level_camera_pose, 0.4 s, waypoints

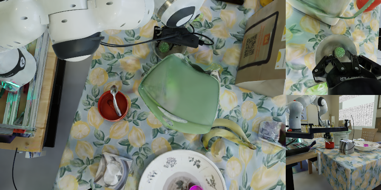R 87 1227 382, -26 92 -30, -96 -23 14, 55. Camera 1265, 0 99 14, 100 0 0
R522807346474592470404477514055

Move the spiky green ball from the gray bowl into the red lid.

R522808345478593470403481514054
